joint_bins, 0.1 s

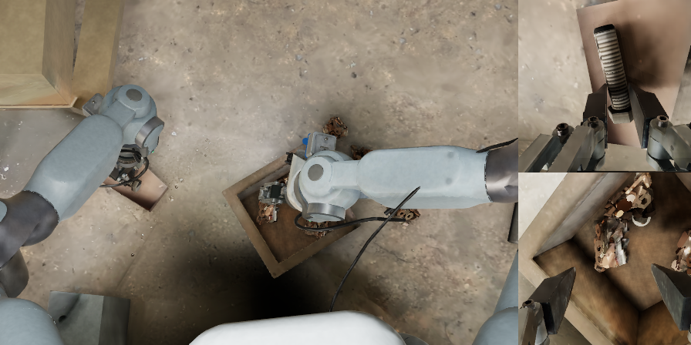R joints -2 57 -83 94 147 3 41, 337 -44 102, 7 23 -97, -26 -94 -24, 65. L joints 15 -63 54 -55 -147 9 -70, 427 258 38, -16 19 -97, 69 -68 -25, 18. Camera 107 20 1450, 21 -2 -98, -10 -99 0

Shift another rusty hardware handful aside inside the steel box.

126 128 128 127 128 129 127 166 128 128 128 128 128 128 128 0
